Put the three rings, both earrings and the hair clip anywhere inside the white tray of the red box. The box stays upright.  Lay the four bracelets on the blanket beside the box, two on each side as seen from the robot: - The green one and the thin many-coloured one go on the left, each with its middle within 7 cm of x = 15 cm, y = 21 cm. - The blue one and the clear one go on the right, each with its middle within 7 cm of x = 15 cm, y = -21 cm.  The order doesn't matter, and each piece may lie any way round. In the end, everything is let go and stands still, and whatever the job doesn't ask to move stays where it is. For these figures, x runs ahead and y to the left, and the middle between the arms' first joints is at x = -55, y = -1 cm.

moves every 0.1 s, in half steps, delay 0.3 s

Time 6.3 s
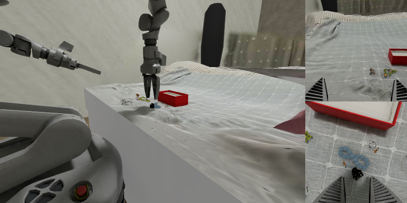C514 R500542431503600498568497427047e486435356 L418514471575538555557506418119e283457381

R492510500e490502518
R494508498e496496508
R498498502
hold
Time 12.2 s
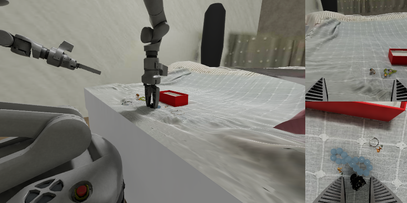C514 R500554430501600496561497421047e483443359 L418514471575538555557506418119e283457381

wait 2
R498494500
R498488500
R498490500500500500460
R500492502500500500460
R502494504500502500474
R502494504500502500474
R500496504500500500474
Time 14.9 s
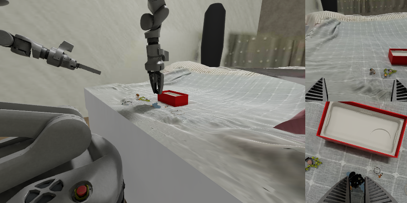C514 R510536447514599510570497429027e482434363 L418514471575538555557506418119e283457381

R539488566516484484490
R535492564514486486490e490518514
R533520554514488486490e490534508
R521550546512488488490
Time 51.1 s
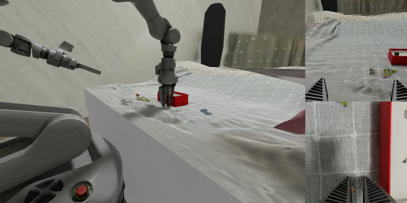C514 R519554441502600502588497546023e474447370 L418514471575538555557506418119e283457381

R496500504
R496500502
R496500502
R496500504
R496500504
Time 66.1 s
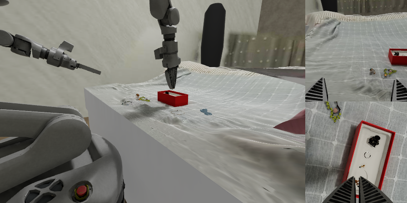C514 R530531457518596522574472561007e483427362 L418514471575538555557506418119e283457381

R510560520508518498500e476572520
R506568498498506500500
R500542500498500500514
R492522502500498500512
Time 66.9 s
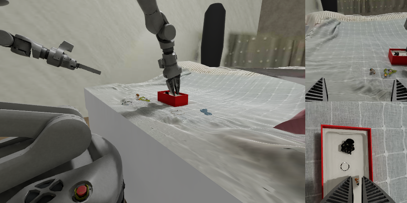C514 R535542465526593527584464540017e476443369 L418514471575538555557506418119e283457381

R498482484
R496456472
R507448450498512504500
R505458438498522508500
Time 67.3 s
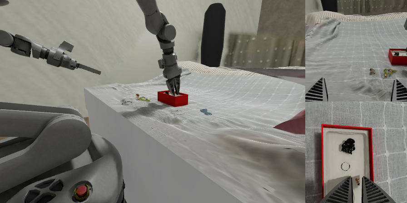C514 R533543464526593526584465542018e478441367 L418514471575538555557506418119e283457381

R505472450498520506500
R503484446496522508500
R497490436494528512500
R501492450494522508500
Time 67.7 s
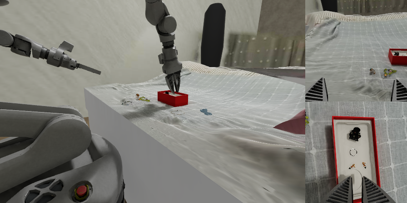C514 R533536453524595522589469534018e484433361 L418514471575538555557506418119e283457381

R501498450494522508500
R495504440494528512500
R499502450496522510500
R497510450496522510540e506516484
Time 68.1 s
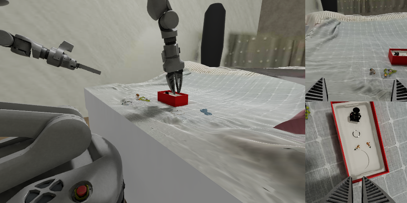C514 R532537441520597514595477520018e485431357 L418514471575538555557506418119e283457381

R491516438494528514540e506522486
R497522442492522510540
R495524450494522510526
R491526452494524512514
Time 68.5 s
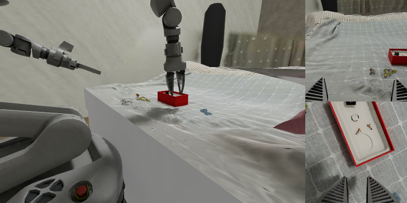C514 R532538429514599507599485504053e487432355 L418514471575538555557506418119e283457381

R495526450494524512500
R490524464496518510500
R490524474498512506500
R492522480498510504500
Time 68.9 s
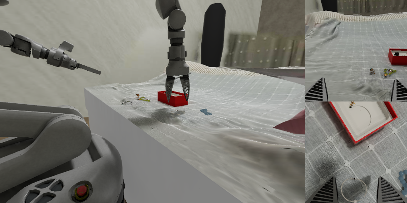C514 R532543419509600501599492490078e487436353 L418514471575538555557506418119e283457381

R494518484498508504500e500498500
R494514488500506504500e500494502
R506500500502504500500
R504500498
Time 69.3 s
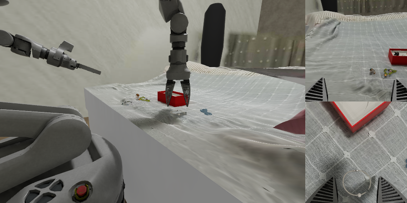C514 R529549413504600498598496482078e487438352 L418514471575538555557506418119e283457381

R502504494500504502500
R498506494
R496510494498504502500
R496508494
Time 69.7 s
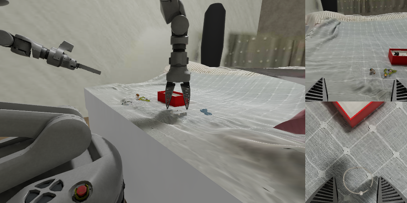C514 R530549412504600498598496480078e487438352 L418514471575538555557506418119e283457381

R496506496e500494504
R496504496e500492504
R506492510
R504492508
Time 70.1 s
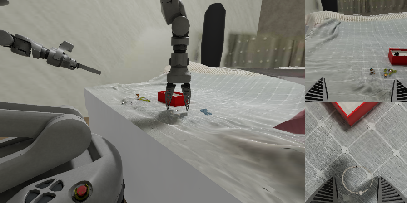C514 R529552410502600496598497479078e487438352 L418514471575538555557506418119e283457381

R502494506
R502496504
R502498502
hold
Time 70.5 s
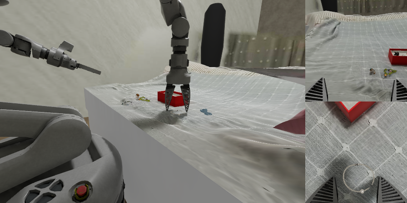C514 R530551411503600497598496479078e487438352 L418514471575538555557506418119e283457381

hold
hold
hold
R500506502
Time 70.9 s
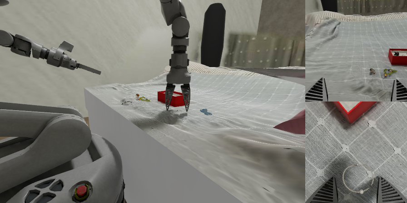C514 R530551411503600497598496479078e487438353 L418514471575538555557506418119e283457381

R502514502
R498518500
R496518496
R498514496
R498512496
R498510496
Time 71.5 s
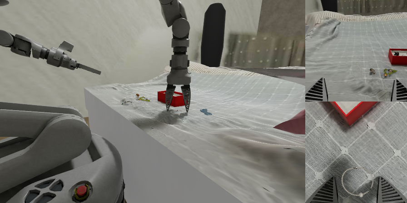C514 R530552412503600498598497478078e486439353 L418514471575538555557506418119e283457381

R498510496
R500508496500500502495
R500506496500500502495
R498506496498500500495e500494502
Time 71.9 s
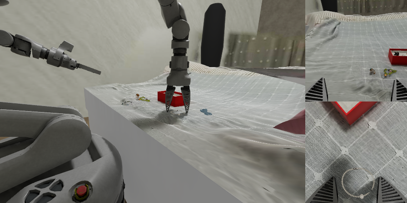C514 R530553412503600498598497478078e486440354 L418514471575538555557506418119e283457381

R498506496498500500495
R500500500
R500500500
hold
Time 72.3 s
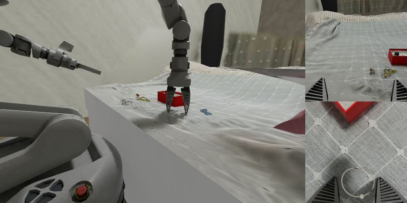C514 R530554412502600498598497478069e486440354 L418514471575538555557506418119e283457381

R498502496
R498502494
R500506496
R500506496
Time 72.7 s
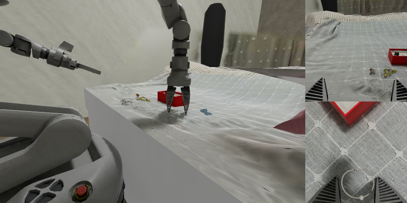C514 R530554412502600498598497478068e486440354 L418514471575538555557506418119e283457381

R498506496498498500495
R498506496498498500495
R498504498500500500495
R498504498500500500495
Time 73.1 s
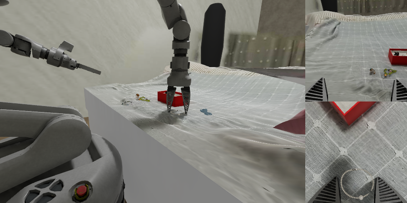C514 R531554412503600498598497478065e486440355 L418514471575538555557506418119e283457381

R496504500500500500495
R496502502500500500495
R496502502500500500495
R496504502500500500495
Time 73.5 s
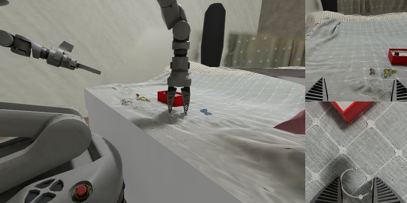C514 R531554411503600497598496479060e486440354 L418514471575538555557506418119e283457381

R496496502500500500508
R496486500
R496470502
R500456504
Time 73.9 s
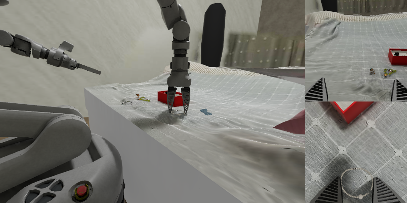C514 R531554411504600497598496479060e486439354 L418514471575538555557506418119e283457381

R500468504
R502486502
R500494502
R500496504
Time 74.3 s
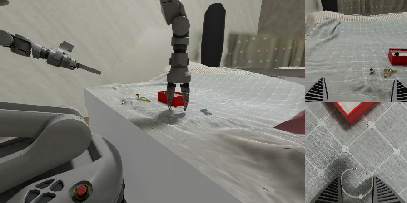C514 R530549411503600497598496479060e487437354 L418514471575538555557506418119e283457381

R500496504
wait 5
R516496514504500498500 L528504512498506504460
R532492526506500494500 L556508523494510508460
R532494524506498492500 L558496519496510504460
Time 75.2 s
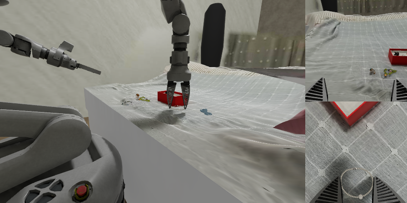C514 R530548412503600497598496479060e487436354 L418514471575538555557506418119e284460383

R532502526506498490500 L562496517498510504478
R540502532510498488500 L570506517494512506489
R542504536512498486500 L578502519494514506500
R528506522508500490500 L556496515498510502500
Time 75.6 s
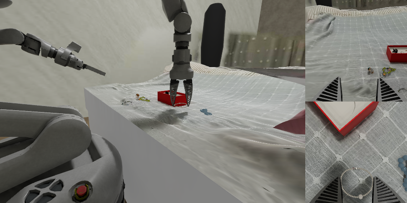C514 R537546417508600502597492478060e486436354 L427517475575544549552507415054e289474393

R520514518506500492500 L556502513498508504500
R526518524508500492500 L564514511494510508500
R528520526508500490500 L576510515494514508500
R520516516506500492500 L554502511498510504500
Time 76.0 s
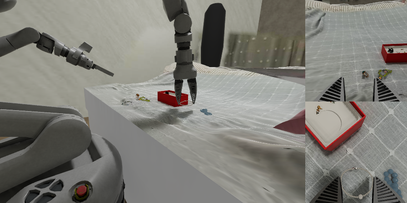C514 R544545423517598508596485477060e486437354 L439519478576549542545506411053e301490409

R506520508 L554504509498508504500
R504522504 L564516505494512508500
R504524504 L574514509494514508500e577512593
R502522500 L552506509498508504500e547502565
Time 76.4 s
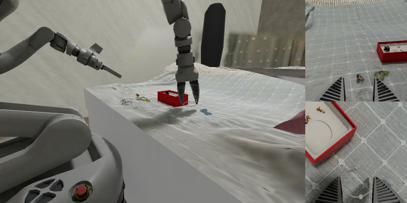C514 R548548426522597512595482476060e486440354 L450521479576554535539504408053e315498425

R500514498498498500514 L532504510502510514500
R500510496498498500514 L530512500502520524500
R500486490500498500509 L530514516508524534500e533362718
R498466486 L530514522510526540500e563342719
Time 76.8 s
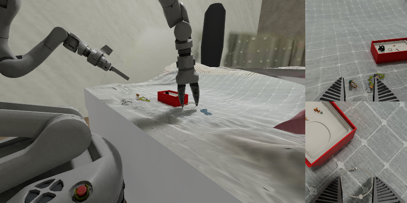C514 R548550428521597513596482476065e485441355 L461524478577559526531502405053e325497442

R496448476504510500500 L530512532511528544500e590328701
R490444468508520502500 L527508546511526544500e608320673
R493452452508526506500 L527498562516520540500e612328633
R493460450510530506500 L535482568516516530500e607352589
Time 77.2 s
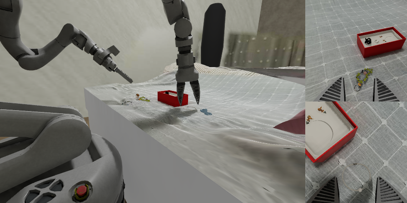C514 R546544426521597514595483474073e488438350 L468529471569571512513505401053e333481466

R489466448510530506500 L545474549512518522500
R487468446510530506500 L548476525508520520500
R491466450512530506500 L548480521508518520500
R495462456512530504500 L552478519506518520500
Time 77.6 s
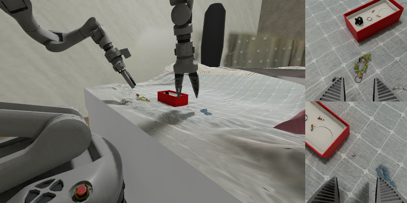C514 R543535417519597517589491455073e492433336 L471535474548587506492511401053e355454487

R500476474508518502500 L554482511506520520500
R506490492502506498500 L556480507506522518500
R504498500 L548492495504522522500
L540500488504522524500e621416439
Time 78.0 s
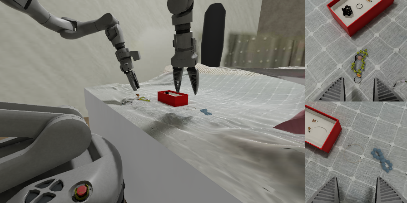C514 R540529409518596520579498439073e493432323 L475539475531595503476510404053e378436488

L544502487504524522500e621422421
L552494497504522516500
L540492492502514510500
L526500492502508504500
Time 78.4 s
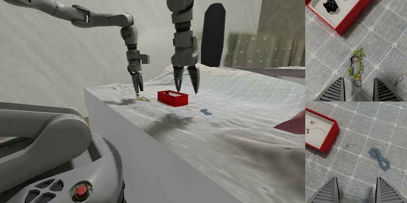C514 R540529409519596520579497439073e493432321 L479543475511599501459505409053e399423479

L514512494502506504500
L508516496500506504500e528498466
L508514494500504504500e526496468
L514502494
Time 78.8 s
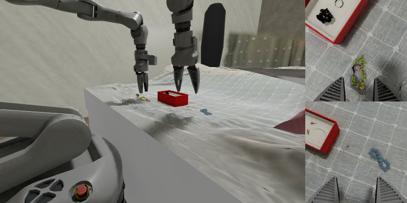C514 R540529409519596520579497438073e493432321 L484544474505600501452504412053e412418468

L508506494500504502500
L504510496
L506510496500504502500
L502512498
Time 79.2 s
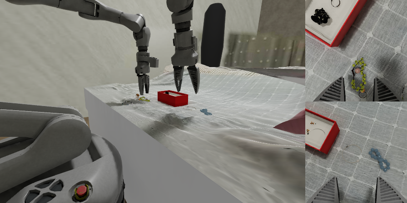C514 R540529409519596520579497438073e493432321 L484546473503600501450503413053e416419464

L502508498
Le510500486
Le508498486
L512492500
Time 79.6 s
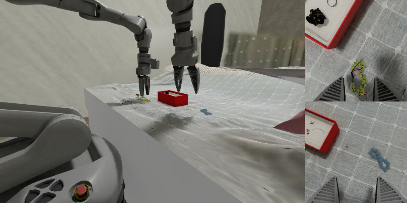C514 R540529409519596520579497438073e493432321 L485548473502600501449502414053e418420461

L506496500
hold
hold
hold
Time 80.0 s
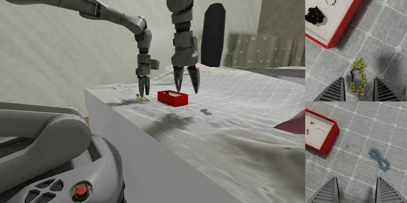C514 R540529409519596520579497438073e493432321 L485548473501600501449502414053e418419460

L500504502500500502500e508504490
L500508502e508508488
L502510498
L498512500
L498512500
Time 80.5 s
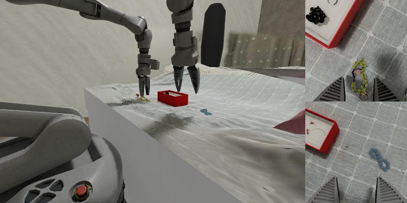C514 R540529409519596520579497438073e493432321 L485549474501600502449502414053e419420459

L498512500
L498512500
L498510502
L498512502
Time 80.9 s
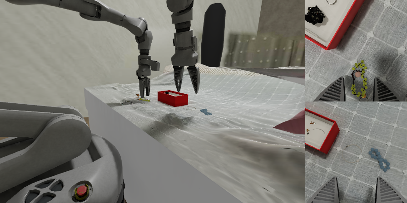C514 R540529409519596520579497438073e493432321 L485551473501600501449501414053e420421459

L498512502
L498514502
L498510502
L498510502
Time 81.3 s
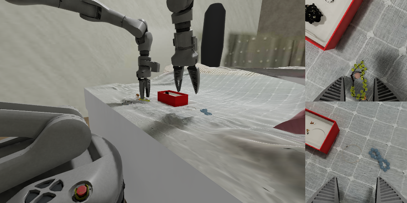C514 R540529409519596520579497438073e493432321 L485553473501600501449501414053e420422458

L500512502
L500510502
L498508504
L498508504
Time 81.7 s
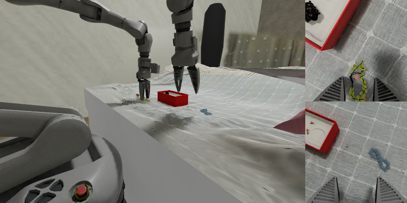C514 R540529409519596520579497438073e493432321 L485554473501600501449501414053e420423458

L500508504
L500508504
L498508504
L498508502
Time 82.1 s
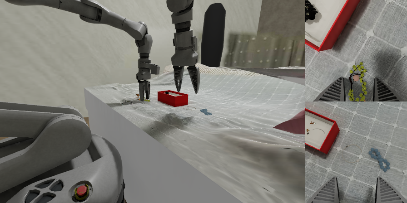C514 R540529409519596520579497438073e493432321 L485556473501600501449501414053e420424458

L500500500
hold
L498498500
hold
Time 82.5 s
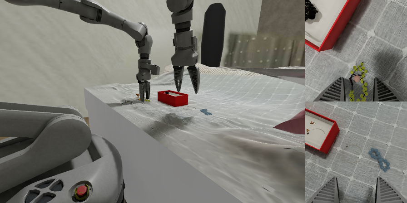C514 R540529409519596520579497438073e493432321 L485556473501600501449501414053e420425457

L498498502
L498500504
L498502504
L498502504
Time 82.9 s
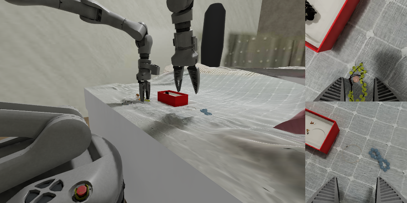C514 R540529409519596520579497438073e493432321 L485556473501600501449501414053e420425457

L498502502
hold
L498502502
hold
hold
hold
L500502500
hold
L500504500
L500504500
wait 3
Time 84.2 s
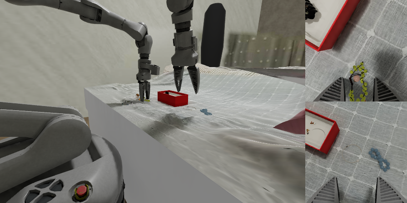C514 R540529409519596520579497438073e493432321 L485556473501600501449501414053e420425457

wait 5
L500500500
L500496500
L500496500500500500495
L500496500500500500495
L500498500500500500492
L500498500500500500492
L500498500500500500492
L500498500500500500492
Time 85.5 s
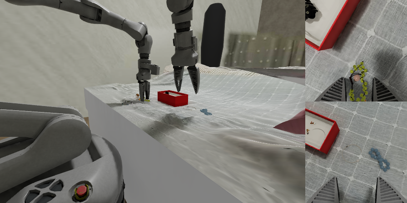C514 R540529409519596520579497438073e493432321 L485556473501600501449501414045e420425457

L500500498500500500492
L500500498500500500492
L500500498500500500492
L500500498500500500492
